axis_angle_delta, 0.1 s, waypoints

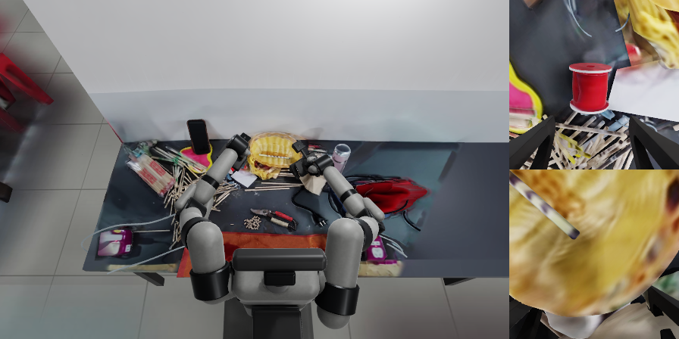R 558 -147 22, 44 31 -84, 56 -83 -1, 84. L 539 149 96, 25 9 -96, -53 -82 -21, 60. Camera -145 35 1221, 50 1 -87, -1 -100 -2

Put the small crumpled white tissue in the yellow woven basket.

right position: 0.0 0.1 0.1; rotation: -0.41 -0.04 0.91 0.5; gripper: 6.5
left rotation: 0.30 -0.51 -0.80 0.2; gripper: 6.1
